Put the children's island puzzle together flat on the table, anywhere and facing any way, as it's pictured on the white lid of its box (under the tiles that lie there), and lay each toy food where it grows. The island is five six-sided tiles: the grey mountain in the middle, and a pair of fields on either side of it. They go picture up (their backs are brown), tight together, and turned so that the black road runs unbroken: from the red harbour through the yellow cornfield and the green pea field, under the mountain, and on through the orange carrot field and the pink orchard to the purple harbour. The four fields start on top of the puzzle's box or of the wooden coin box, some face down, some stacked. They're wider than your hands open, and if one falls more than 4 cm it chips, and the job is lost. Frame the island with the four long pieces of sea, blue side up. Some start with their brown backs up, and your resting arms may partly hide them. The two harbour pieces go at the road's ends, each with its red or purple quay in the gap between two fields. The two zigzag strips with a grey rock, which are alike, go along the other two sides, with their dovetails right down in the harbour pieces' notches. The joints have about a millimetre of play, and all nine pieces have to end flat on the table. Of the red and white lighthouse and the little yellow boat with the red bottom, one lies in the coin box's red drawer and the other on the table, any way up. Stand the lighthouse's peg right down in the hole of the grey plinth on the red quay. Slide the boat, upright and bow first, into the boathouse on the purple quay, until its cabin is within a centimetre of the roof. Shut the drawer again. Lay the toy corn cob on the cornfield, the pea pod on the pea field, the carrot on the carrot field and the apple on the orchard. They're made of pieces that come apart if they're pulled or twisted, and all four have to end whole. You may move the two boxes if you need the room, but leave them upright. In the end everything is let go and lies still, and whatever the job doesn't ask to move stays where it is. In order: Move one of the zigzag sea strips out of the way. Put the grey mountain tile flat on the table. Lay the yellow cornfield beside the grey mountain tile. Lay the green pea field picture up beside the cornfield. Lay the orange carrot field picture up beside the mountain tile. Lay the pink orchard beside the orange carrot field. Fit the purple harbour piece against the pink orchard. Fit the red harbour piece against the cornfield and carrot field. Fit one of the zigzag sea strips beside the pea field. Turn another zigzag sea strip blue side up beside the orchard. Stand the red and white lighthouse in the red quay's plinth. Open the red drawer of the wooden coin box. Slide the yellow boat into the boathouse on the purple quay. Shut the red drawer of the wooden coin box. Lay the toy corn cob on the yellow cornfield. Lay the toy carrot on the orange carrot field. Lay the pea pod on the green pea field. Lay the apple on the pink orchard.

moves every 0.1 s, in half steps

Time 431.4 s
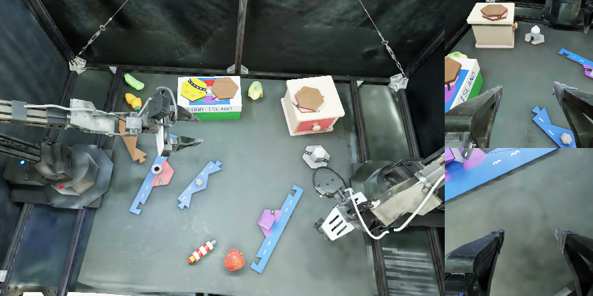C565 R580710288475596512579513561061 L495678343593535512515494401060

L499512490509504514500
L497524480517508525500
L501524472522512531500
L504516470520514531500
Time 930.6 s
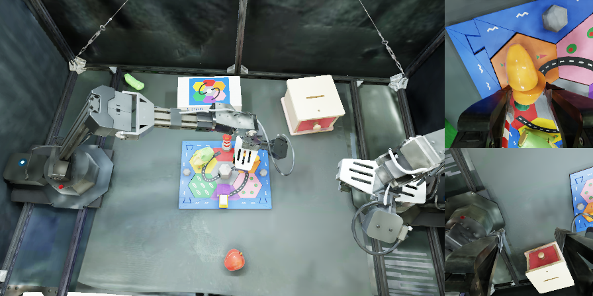C565 R580654292501600500405501530059 L524717338500600499481499402037

L498502500
L498500500500500500514
L496496500500500500514
L498494500500500500509
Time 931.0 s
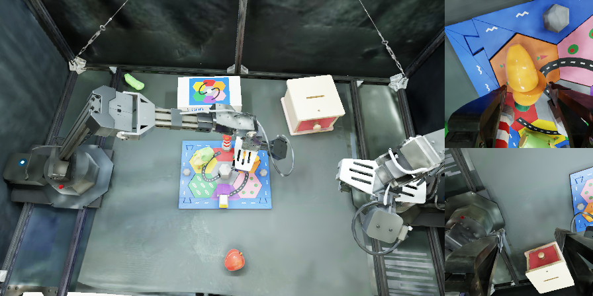C565 R580654292501600500405501530059 L524718338499600499480499402050

L498494500
L500494502
L500494500
L500494500
L500494500
L500492500
L500492500
L500492502
L502492500
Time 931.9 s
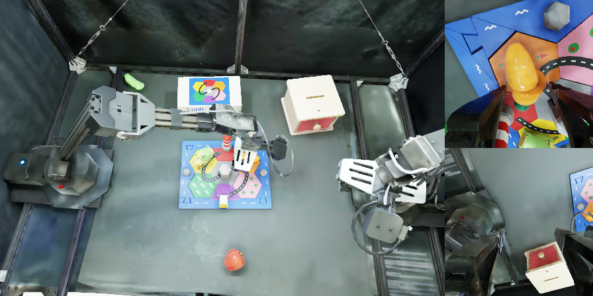C565 R580654292501600500405501530059 L523718338499600499480499402050

L502492500
L502494500
hold
hold
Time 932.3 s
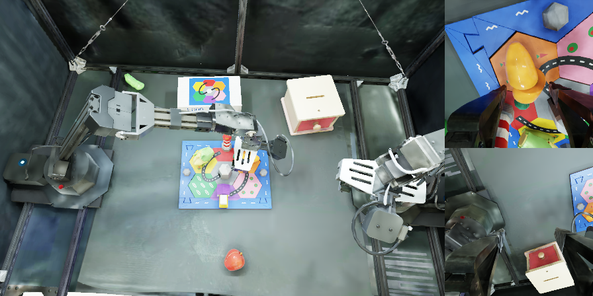C565 R580654292501600500405501530059 L524717338499600499480499402050

hold
L500494500
L500488500
L502482500
L502480500
L506456500
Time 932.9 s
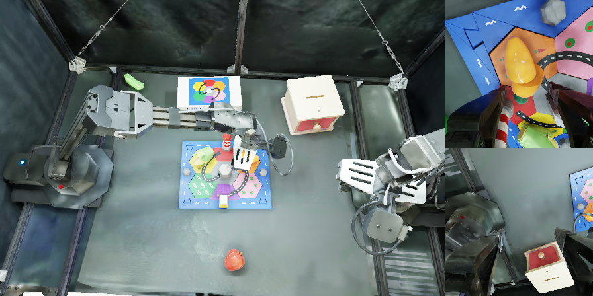C565 R580654292501600500405501530059 L523715338498600499480499402050

L508434502500502496500
L506406502500506496500
L504386504500510496500
L485386521500510496500
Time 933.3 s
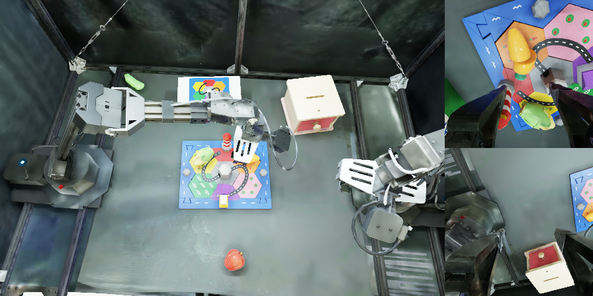C565 R580654292501600500405501530059 L522699337499600499476499403050

L466394536500510498500
L451424551502508498500
L443452559500504500500
L441474557500504500500
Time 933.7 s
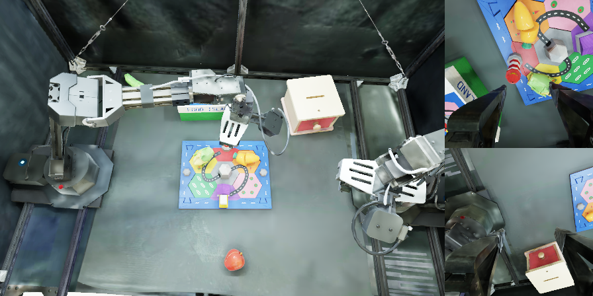C565 R580654292501600500405501530059 L514686344501600500469500405050

L439486557
L437490557500504502500
L437494555500504502500
L437498557500504502500
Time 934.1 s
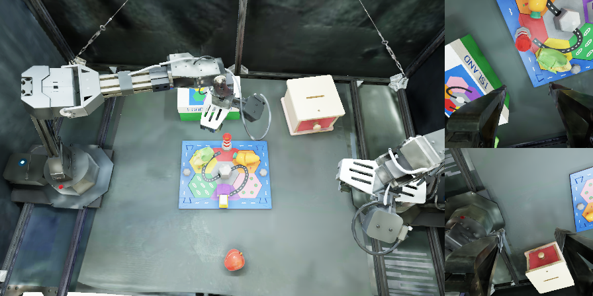C565 R580654292501600500405501530059 L503682353501600500465500406050

L435500558500504502500
L437502557500504502500
L435504558500504502500
L435508558498504502500
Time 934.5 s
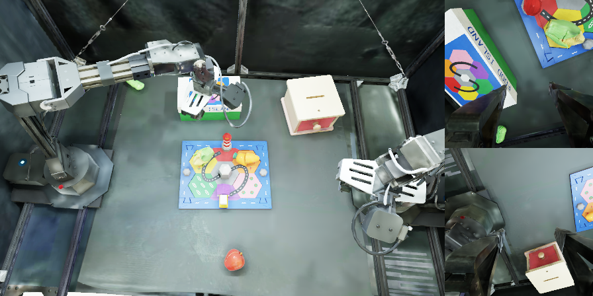C565 R580654292501600500405501530059 L492681362501600500461501408050

L435510558498504502500
L435510558498504502500
L435510558498504502500
L437512553498504504500
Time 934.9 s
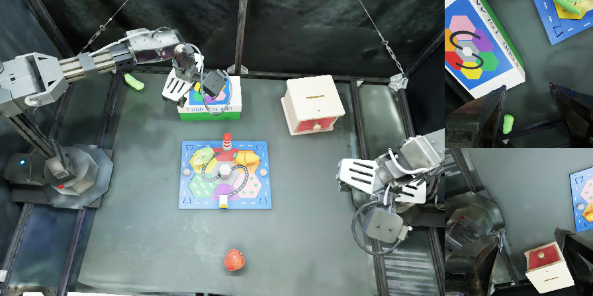C565 R580654292501600500405501530059 L481680371501600501457501410050

L435512556498504504500
L433512556498504502500
L435514556498504502500
L435514556498504502500
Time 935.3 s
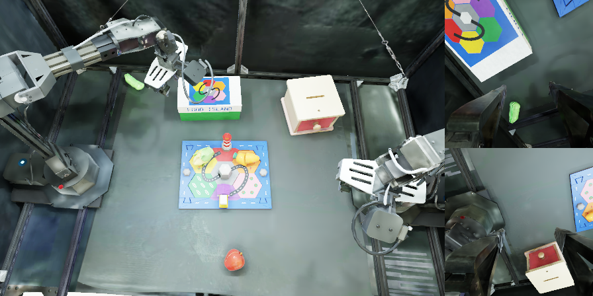C565 R580654292501600500405501530059 L470680380501600501453502412050

L435518554
L435518554496504504500
L433518554496504504500
L431520554496504504500
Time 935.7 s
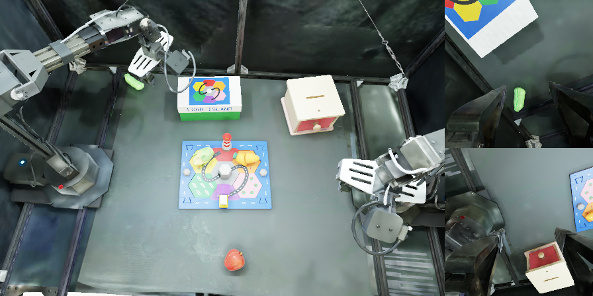C565 R580654292501600500405501530059 L459681389501600501449502414050

L433520554496504502500
L433522554496504502500
L433524554496504502500
L435524552
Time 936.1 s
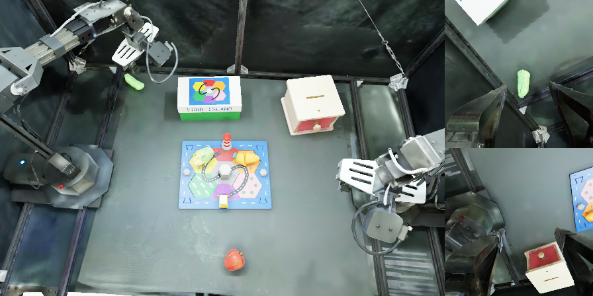C565 R580654292501600500405501530059 L448681398501600502445502417050

L433532552496502504500
L433538552494504504500
L437542549494504502500
L440558545492504502500
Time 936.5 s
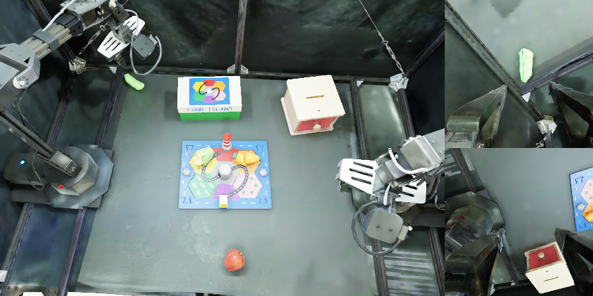C565 R580654292501600500405501530059 L437683407501600503442503419050

L446570543494504502500
L454576534492504502500
L469560522492500502500
L482558509492500502500
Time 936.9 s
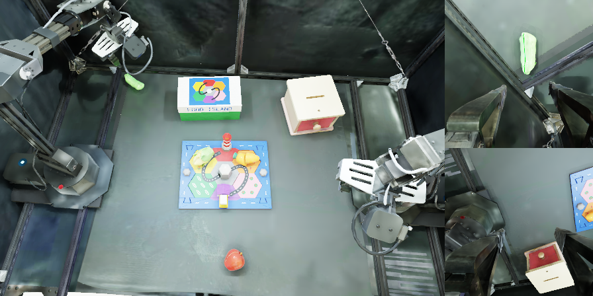C565 R580654292501600500405501530059 L431690413501600504439504421050

L492560502492502502500
L494564498492502502500
L494560498492502502500
L494552498492500502500
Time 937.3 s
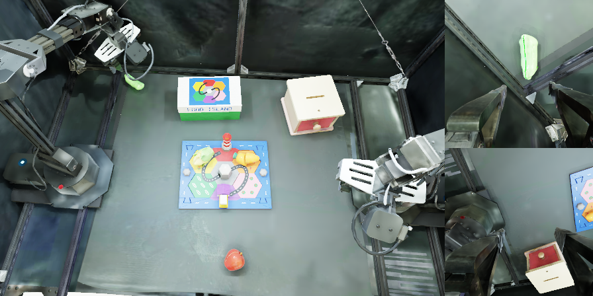C565 R580654292501600500405501530059 L431696413501600504438504422050

L492548496492500502500
L492546498492500502500
L492544498492500502500
L492544496492500502500
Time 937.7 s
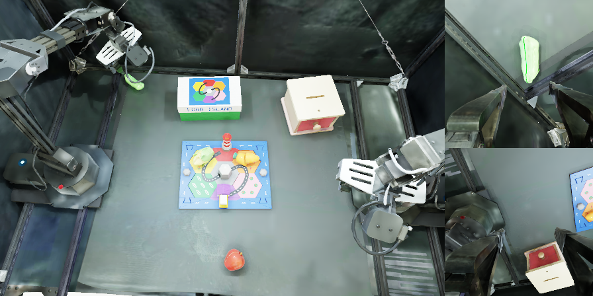C565 R580654292501600500405501530059 L431699413501600504437504423050

L492542496492500502500
L492536496492498502500
L492532496490498503500
L492530496492498502500
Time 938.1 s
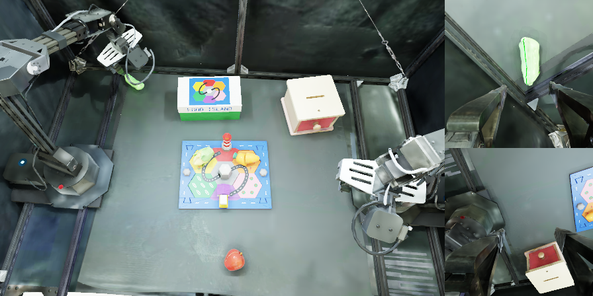C565 R580654292501600500405501530059 L431701414501600504436504423050

L492528496492498502500
L492526496492498502500
L492526496492498502500
L494518498494498502500
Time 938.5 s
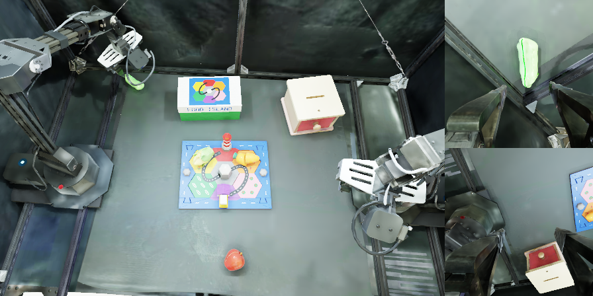C565 R580654292501600500405501530059 L430703413500600502437502423050

L498510498
L498506498
hold
hold
